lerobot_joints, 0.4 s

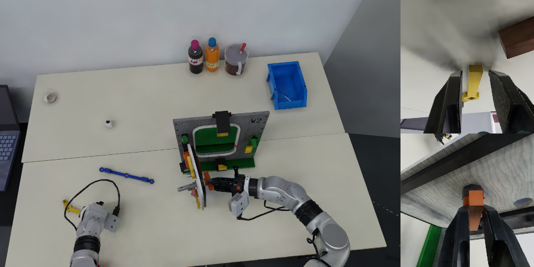R joints -64 -59 62 13 14 -41 23, 325 -14 186, 24 94 -25, 49 10 87, 11. L joints -57 71 -73 33 32 -8 -52, 306 400 13, 20 46 -86, -92 40 0, 24. Camera 79 22 1017, 44 -2 -90, -8 -100 -2
{"right_j1.pos": -63.9, "right_j2.pos": -59.3, "right_j3.pos": 62.4, "right_j4.pos": 13.1, "right_j5.pos": 14.1, "right_j6.pos": -40.7, "right_j7.pos": 22.7, "right_grip.pos": 13, "left_j1.pos": -57.5, "left_j2.pos": 70.5, "left_j3.pos": -73.5, "left_j4.pos": 33.2, "left_j5.pos": 32.4, "left_j6.pos": -8.1, "left_j7.pos": -51.6, "left_grip.pos": 29}

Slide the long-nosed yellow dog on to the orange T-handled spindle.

{"right_j1.pos": -63.9, "right_j2.pos": -59.3, "right_j3.pos": 62.4, "right_j4.pos": 13.1, "right_j5.pos": 14.1, "right_j6.pos": -40.7, "right_j7.pos": 22.7, "right_grip.pos": 0, "left_j1.pos": -57.5, "left_j2.pos": 70.4, "left_j3.pos": -73.8, "left_j4.pos": 33.5, "left_j5.pos": 32.4, "left_j6.pos": -8.1, "left_j7.pos": -51.6, "left_grip.pos": 26}
